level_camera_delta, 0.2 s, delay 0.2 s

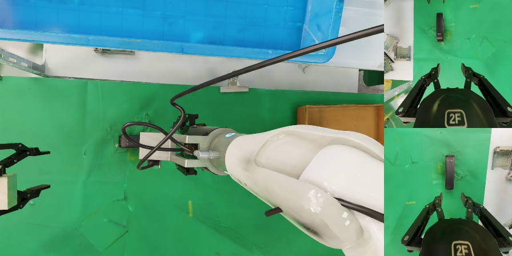R 13 602 -38, -29 96 1, 3 0 100, 55. L -253 548 -91, 43 90 1, 1 1 -100, 64. Camera 679, 9 100 -1, 100 -9 0

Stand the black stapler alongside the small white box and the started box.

R472500499500500503501 L500500499500500500501
